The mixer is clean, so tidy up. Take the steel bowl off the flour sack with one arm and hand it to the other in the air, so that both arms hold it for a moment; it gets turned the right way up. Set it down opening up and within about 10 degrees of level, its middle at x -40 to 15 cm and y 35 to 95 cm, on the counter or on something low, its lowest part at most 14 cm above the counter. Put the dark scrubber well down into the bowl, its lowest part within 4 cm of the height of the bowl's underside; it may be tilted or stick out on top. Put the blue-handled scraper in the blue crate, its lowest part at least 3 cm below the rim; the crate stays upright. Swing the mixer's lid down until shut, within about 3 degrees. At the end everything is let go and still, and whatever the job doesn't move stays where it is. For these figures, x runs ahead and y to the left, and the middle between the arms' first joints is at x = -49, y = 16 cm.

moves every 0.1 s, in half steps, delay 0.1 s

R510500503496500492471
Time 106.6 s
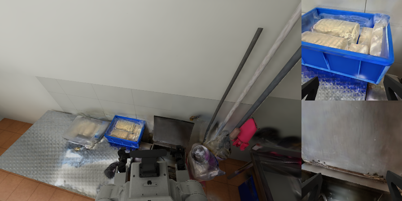C545 R556810390496538592600501504084e557798232 L432805385496535594600499504089e445798227

R518494505493500484471 L504494504
R534492510487502471482 L504494504
R545486516486502463500 L502494504
R551480519484502459500 L500496502
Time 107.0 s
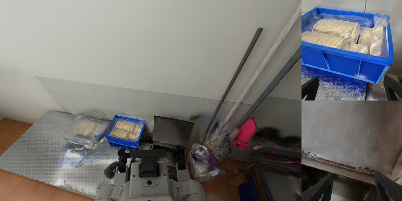C545 R564812390507549587598482503059e564799236 L432805385496535594600499504089e445798227

R549482518484502457500
R549484518484502459500
R547488518482500461500
R537488516488500469500
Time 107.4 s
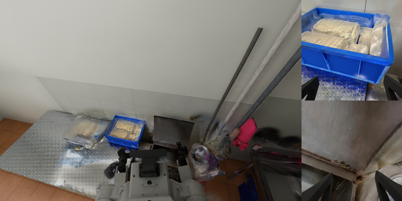C545 R573810392521556581591459505059e574799242 L432805385496535594600499504089e445798227

R525488513491498478500
R518496507493498484500
R514498507493498486500e457514512
R516500509491498486500e403528511
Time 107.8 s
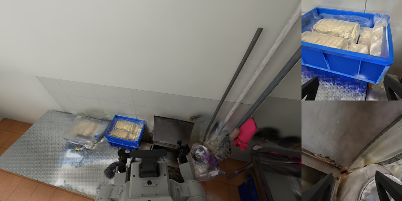C545 R578810394527557578584447510059e579800247 L432805385496535594600499504089e445798227

R524498509489502483500e389530518
R524506509481500481500e402528529
R531508512479500475500
R547508514476498469500
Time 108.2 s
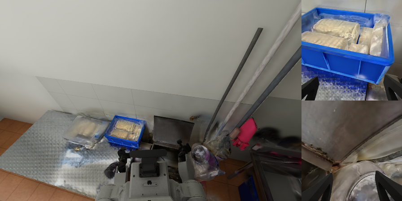C545 R585813394536563569575436519059e567803252 L432805385496535594600499504089e445798227

R551510517472496469500e499510550
R555510517472496469500e515508551
R551508521474496469500
R541508520475494473500
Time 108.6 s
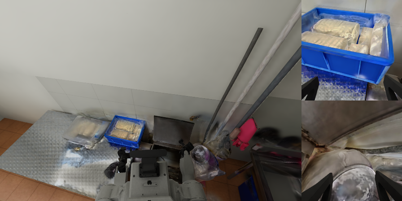C545 R594817396547568556560428535059e569804260 L432805385496535594600499504089e445798227

R545504516477496473500e534498540
R535496514487498479500e490506530
R513498511493498490500
R490504505494496498500
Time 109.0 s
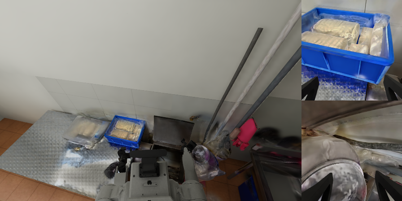C545 R601818398555567550551426543059e574804264 L432805385496535594600499504089e445798227

R496498506e484504505
R498494506e480504503
R498492504
R492496504
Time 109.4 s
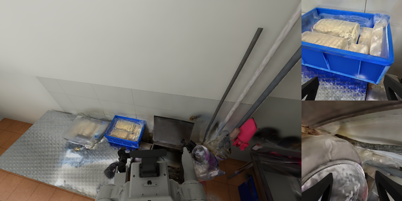C545 R602818398556567550550425544059e572805265 L432805385496535594600499504089e445798227

R494494504
R496494504
R498496504
hold
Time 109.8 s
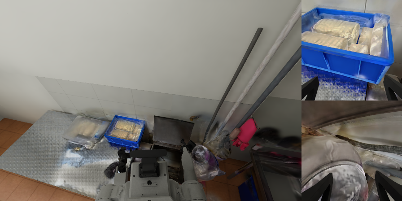C545 R602818398556566550549425544059e572805265 L432805385496535594600499504089e445798227

hold
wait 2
R508524500496498498500
R516548503490496496500
R526546493490498496500e458506500
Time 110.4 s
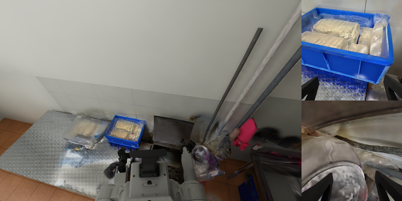C545 R603821399556566549547425547059e570805265 L432805385496535594600499504089e445798227

R531528486492498498500e442508493
R531500478
R521490475
R529482471e473502485
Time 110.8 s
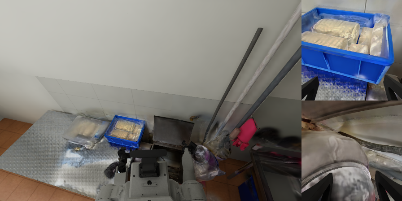C545 R606824396555568548547427550059e564806264 L432805385496535594600499504089e445798227

R542476470e469502488
R546478468500506498500
R534488470
R538490468
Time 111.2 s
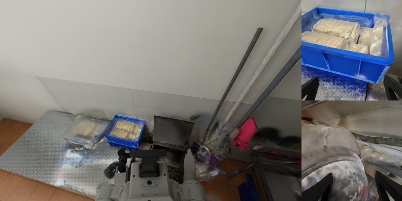C545 R611818393554568549547427550059e561806262 L432805385496535594600499504089e445798227

R542492468e497498484
R537496472e491498486
R525502477
R521506479
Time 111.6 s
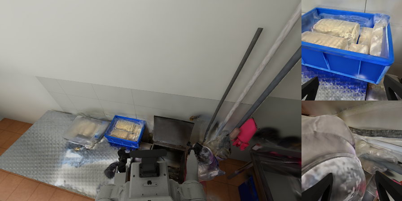C545 R616815390555567550546426549059e562806261 L432805385496535594600499504089e445798227

R523504477
R527504475
R527504475
R527504475
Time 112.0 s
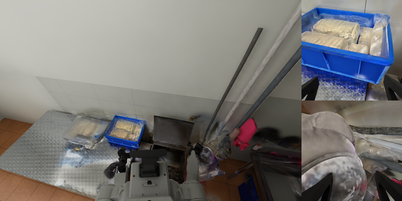C545 R617814389554567550546426549059e562806260 L432805385496535594600499504089e445798227

R527506475
R523508479
R521510481
R519510483
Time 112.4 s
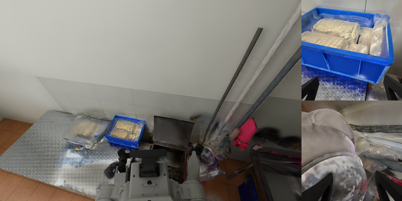C545 R618814388554567550546426549059e561805258 L432805385496535594600499504089e445798227

R519508483
R519510483
R519510483
R519510483
R519510483
R499504484498504496500
R479496485502504494500
R464504468513500487500
R454514454521496481500
R447530433523496481500
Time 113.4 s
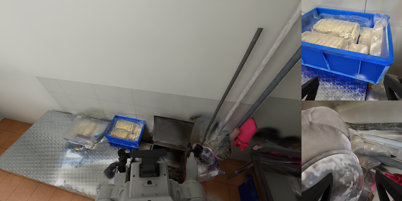C545 R614812385561555557536417542059e557804250 L432805385496535594600499504089e445798227

R452538427521496483500
R459534430523496481500e467458390
R463532432523496479500e481456399
R479534433523496479500
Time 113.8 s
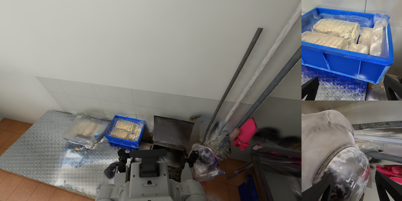C545 R603815374565534568522406525059e547797231 L432805385496535594600499504089e445798227

R499536434523496479500
R513544437523494481500e513466441
R523546439525494481500e533472450
R537542442525492477500
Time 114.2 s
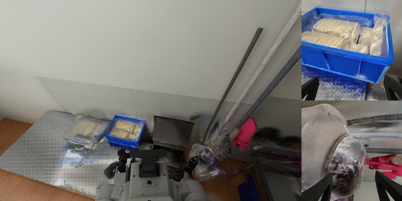C545 R605821362565505576505400503059e547791220 L432805385496535594600499504089e445798227

R541540442525492477500
R535538450523494481500
R526536457519496485500e532496496
R520526469513498489500e536498496
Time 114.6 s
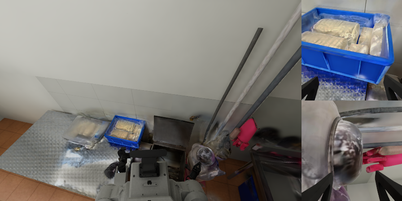C545 R611827353562484577492401486059e551790217 L432805385496535594600499504089e445798227

R515518481508496490500
R515506489504498494500
R506502494
R504502496
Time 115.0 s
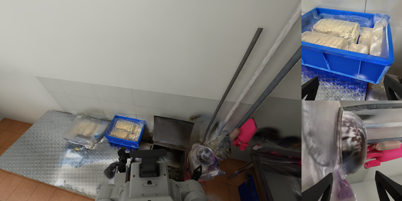C545 R613829351560480577489402484059e554790217 L432805385496535594600499504089e445798227

R502500498
R513498511500494500500
R527494521500488500500
R532492532500490500500
R536488532500494498500
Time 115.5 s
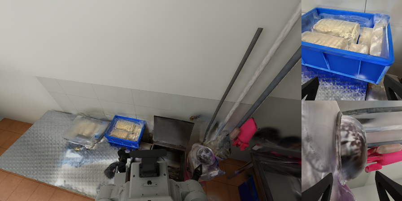C545 R617827355555480581490402483059e558790218 L432805385496535594600499504089e445798227

R528490535
R522488537
R524488535
R526484533
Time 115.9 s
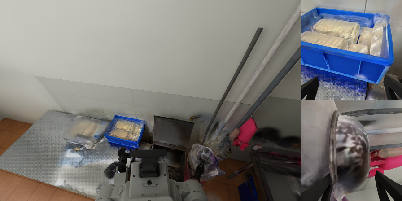C545 R620825361554479582490402482059e562792221 L432805385496535594600499504089e445798227

R519476519504502498500e501510516
R515466515506502496500e495508512
R513456511512502493496
R504452506516500491500
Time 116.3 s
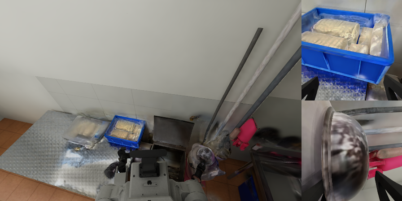C545 R623821362555476580488403479058e563793223 L432805385496535594600499504089e445798227

R500454502514500491487
R504454504512500491490
R509446510510500493483
R513446519508500494489e497508512
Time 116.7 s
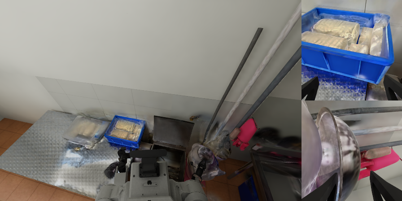C545 R623812364552466578482406471036e563794225 L432805385496535594600499504089e445798227

R517448525504500496481e499508516
R521450529502502498488
R511466519502500500473
R504484506502500498480
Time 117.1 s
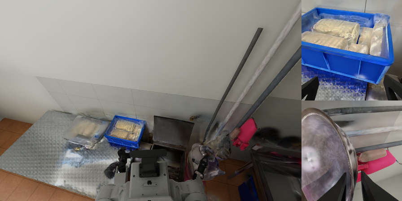C545 R625805368552464578482407469012e563795227 L432805385496535594600499504089e445798227

R504496500500500498489
R506508496498502500492
R506510494498502500493
R506510494496502502493
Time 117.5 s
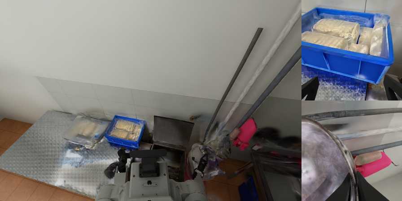C545 R625802369550461577481408466008e564795228 L432805385496535594600499504089e445798227

R506510496
R506508496
R504508496
R504508498
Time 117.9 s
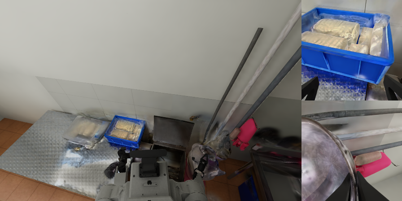C545 R625802369550462577481408467008e564795227 L432805385496535594600499504089e445798227

R502506498
R502506498
R502506498
R502504498
R502504500
R496478500496498502493 L506500500500502500461
R492452502494496506493 L510502499500504498461
R462430506487488511493 L518504497502506496474
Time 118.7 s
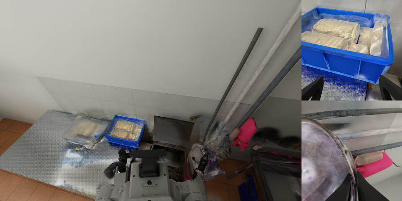C545 R626799369552467579483406472008e565793225 L432805385497535594600499504056e445798226

R429420510483482515493 L528506497502510494494
R389444522479474521493 L538506496502512494500e478496491
R362468531477470525493 L542512492502514494500e475494489
R356484537475468529493 L546512492502518494500
